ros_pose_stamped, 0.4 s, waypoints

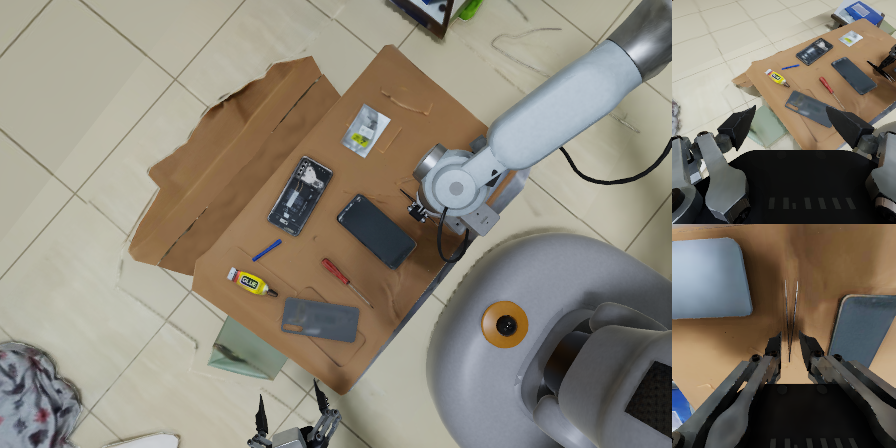R 382 -111 17, -1 0 -100, 13 99 0, 23. L 417 306 162, 57 -45 -68, -61 -79 0, 92. Camera 476 66 966, 3 -5 -100, -83 -55 0
right_pose: {position: {x: 0.3818, y: -0.1108, z: 0.0172}, orientation: {x: -0.066, y: -0.998, z: 0.000, w: 0.007}}
right_gripper: {position: 0.0233}
left_pose: {position: {x: 0.4166, y: 0.3056, z: 0.1618}, orientation: {x: 0.868, y: -0.297, z: 0.375, w: 0.130}}
left_gripper: {position: 0.0922}

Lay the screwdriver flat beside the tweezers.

right_pose: {position: {x: 0.4008, y: -0.0632, z: 0.0609}, orientation: {x: -0.070, y: -0.997, z: 0.001, w: -0.021}}
right_gripper: {position: 0.0249}
left_pose: {position: {x: 0.4167, y: 0.3055, z: 0.1619}, orientation: {x: 0.868, y: -0.297, z: 0.376, w: 0.130}}
